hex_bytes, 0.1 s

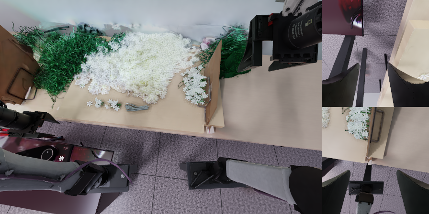R 266 245 235, -3 88 48, 100 0 6, 87. L -467 525 127, -2 100 2, 6 -1 100, 52. Camera 564, 2 91 41, 100 -2 0

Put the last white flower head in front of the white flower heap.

8008008008008008000008B57648FC7F78017A4663
